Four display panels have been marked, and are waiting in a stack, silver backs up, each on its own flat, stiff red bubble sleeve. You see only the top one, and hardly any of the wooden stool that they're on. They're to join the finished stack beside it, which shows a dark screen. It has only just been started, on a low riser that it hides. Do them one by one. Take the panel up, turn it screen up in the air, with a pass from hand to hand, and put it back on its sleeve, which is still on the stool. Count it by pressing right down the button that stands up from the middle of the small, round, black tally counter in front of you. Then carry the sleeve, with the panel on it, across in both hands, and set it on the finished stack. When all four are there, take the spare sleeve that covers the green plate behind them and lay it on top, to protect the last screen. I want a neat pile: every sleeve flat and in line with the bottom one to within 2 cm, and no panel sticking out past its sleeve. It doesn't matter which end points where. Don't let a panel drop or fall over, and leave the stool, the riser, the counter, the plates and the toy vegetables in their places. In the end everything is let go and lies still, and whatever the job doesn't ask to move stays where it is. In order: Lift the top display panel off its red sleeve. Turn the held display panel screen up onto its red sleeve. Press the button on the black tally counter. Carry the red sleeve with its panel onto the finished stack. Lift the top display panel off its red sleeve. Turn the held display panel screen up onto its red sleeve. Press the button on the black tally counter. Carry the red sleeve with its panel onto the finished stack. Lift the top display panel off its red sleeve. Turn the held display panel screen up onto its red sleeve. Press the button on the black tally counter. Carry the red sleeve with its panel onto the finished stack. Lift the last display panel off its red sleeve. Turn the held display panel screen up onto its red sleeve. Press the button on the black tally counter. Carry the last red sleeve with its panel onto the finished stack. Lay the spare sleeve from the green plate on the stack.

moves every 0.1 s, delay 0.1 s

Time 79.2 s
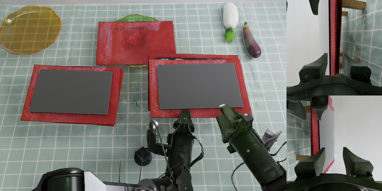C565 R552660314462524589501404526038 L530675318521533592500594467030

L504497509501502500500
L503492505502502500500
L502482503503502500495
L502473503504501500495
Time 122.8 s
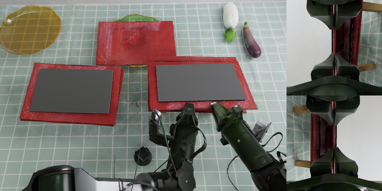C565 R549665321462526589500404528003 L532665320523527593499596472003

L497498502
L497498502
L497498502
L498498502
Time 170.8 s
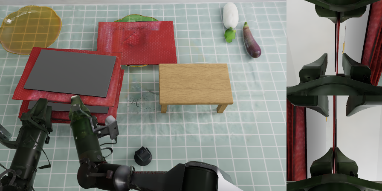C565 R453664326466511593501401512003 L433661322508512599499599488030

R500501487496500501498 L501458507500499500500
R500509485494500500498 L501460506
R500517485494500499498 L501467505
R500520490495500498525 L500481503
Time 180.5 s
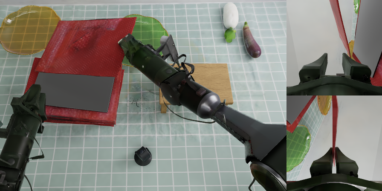C565 R484645356437524574469405505003 L433647324507512599500599488030

R472515456499483513498
R481506471500487510498
R488499484501492507498
R491496491502495505498
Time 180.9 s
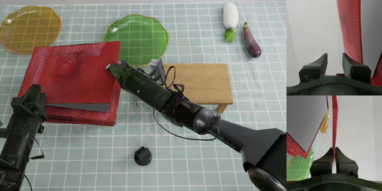C565 R477652344425519563479402504003 L433647324507512599500599488030

R493495494502497503498
R494495495502497503498
R494495495502497502498
R494495495502497502498
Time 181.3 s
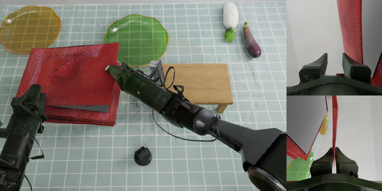C565 R477652343424518562481402504003 L433647324507512599500599488030

R495496497502498502498
R497497498
R498498499
hold
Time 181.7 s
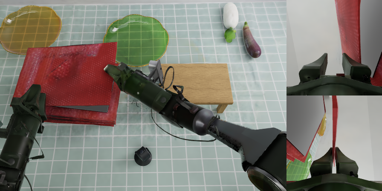C565 R476651342422515561482402502003 L433647324507512599500599488030

hold
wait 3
R500504500
R500508500
R500516499
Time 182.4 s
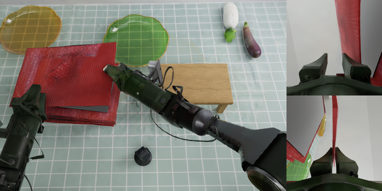C565 R475652342422515561482402501003 L433647324507512599500599488030

R500524498500501499498
R500525498
R500523499
R501515500500501499525
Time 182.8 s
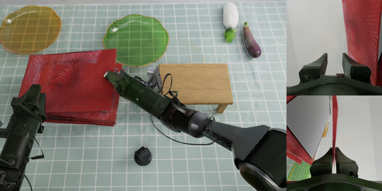C565 R475659341422516561481402501003 L433647324507512599500599488030

R501509500500501499525
R501508501500502494517
R501511501500503488500
R502518502499505480500
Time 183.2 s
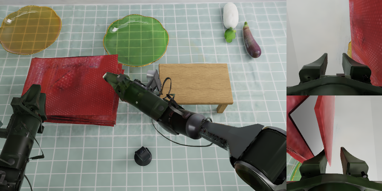C565 R475662341423518561478402500027 L433647324507512599500599488030

R502520503498506474500
R503516502498505476500
R504511501499504481500
R508504500499502489500
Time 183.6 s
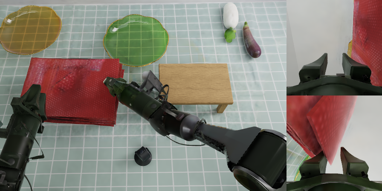C565 R475669341433537564454411503027 L433647324507512599500599488030

R511499499499501495500
R514496498
R518497497
R523495498
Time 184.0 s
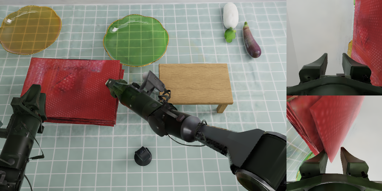C565 R477670340436541565449414504027 L433647324507512599500599488030

R526490498
R531480494501502501500
R536474490501503502500
R537473488502503502500
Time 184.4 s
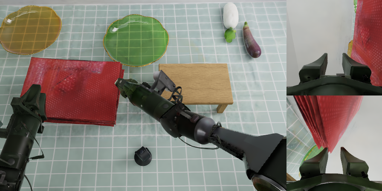C565 R485666339436540565449414503027 L433647324507512599500599488030

R536475488502503502500
R526484491
R517492495
R509498498
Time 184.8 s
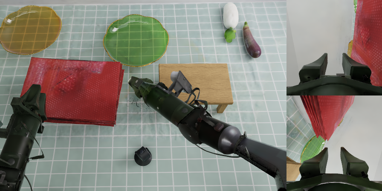C565 R494658335436536568452412502027 L433647324507512599500599488030

R507501499
R505501500
R505501500
R505501500
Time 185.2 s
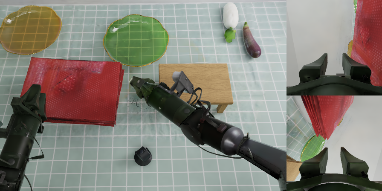C565 R495657335436536568452412502027 L433647324507512599500599488030

R505501500
R504501500
R503501500
hold
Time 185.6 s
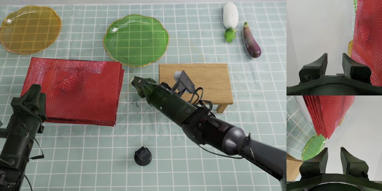C565 R496657335437537568452412503027 L433647324507512599500599488030

hold
hold
hold
hold
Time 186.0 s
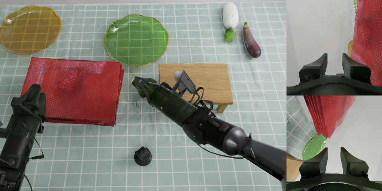C565 R496658335437537568451413503027 L433647324507512599500599488030

hold
hold
hold
hold
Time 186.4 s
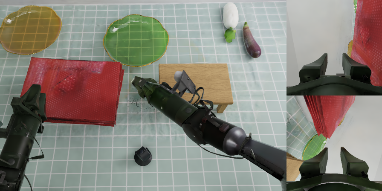C565 R496658335437537568451413503027 L433647324507512599500599488030

hold
hold
hold
hold
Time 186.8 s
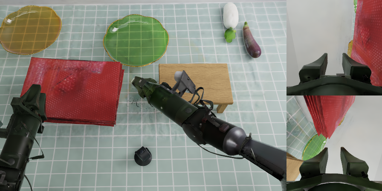C565 R496658335437537568451413503027 L433647324507512599500599488030

hold
hold
hold
hold
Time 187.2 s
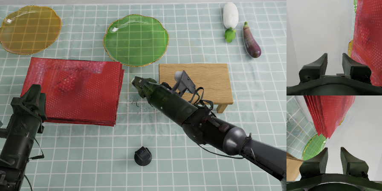C565 R496658335437537568451413503027 L433647324507512599500599488030

done
